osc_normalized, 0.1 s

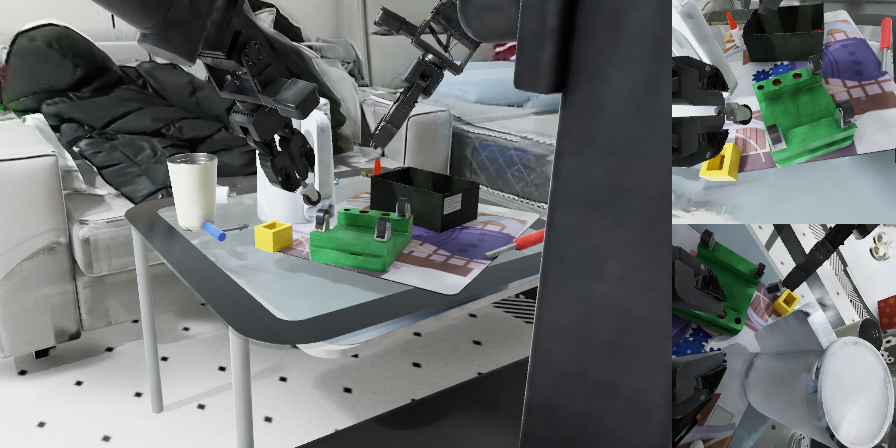R 361 -66 155, 18 56 -81, 84 -51 -16, 43. L 343 100 121, 17 -52 -83, -20 81 -55, 10. Camera -527 573 387, 80 -50 -33, -53 -85 0

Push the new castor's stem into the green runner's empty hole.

[-0.049, 0.038, 0.011, 0.057, -0.007, 0.000, -0.05, -0.009, -0.019, 0.010, -0.108, 0.020, -0.019, 1.00]
